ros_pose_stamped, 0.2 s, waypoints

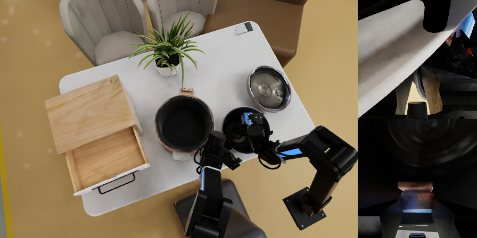R 377 -256 122, 68 -32 -66, 43 90 0, 35. L 328 -112 146, 11 -66 -74, 19 -72 67, 10. Camera 271 151 1064, 26 -11 -96, -39 -92 0
right_pose: {position: {x: 0.3770, y: -0.2560, z: 0.1223}, orientation: {x: 0.200, y: 0.889, z: -0.092, w: 0.401}}
right_gripper: {position: 0.0348}
left_pose: {position: {x: 0.3284, y: -0.1124, z: 0.1456}, orientation: {x: 0.928, y: 0.109, z: 0.019, w: 0.357}}
left_gripper: {position: 0.0105}

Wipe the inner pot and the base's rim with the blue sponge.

right_pose: {position: {x: 0.3722, y: -0.2651, z: 0.1237}, orientation: {x: 0.234, y: 0.877, z: -0.113, w: 0.403}}
right_gripper: {position: 0.0000}
left_gripper: {position: 0.0000}
